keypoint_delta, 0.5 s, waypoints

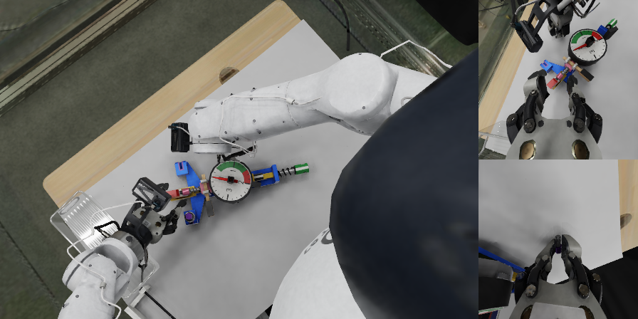R -28 1068 266, 8 98 20, -1 -20 98, 10. L -146 964 95, 46 58 68, 82 1 -57, 37. Camera 1082, 0 98 18, 100 0 0

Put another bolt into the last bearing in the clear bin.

R498457503495499495499506475 L542471506450525519467501506
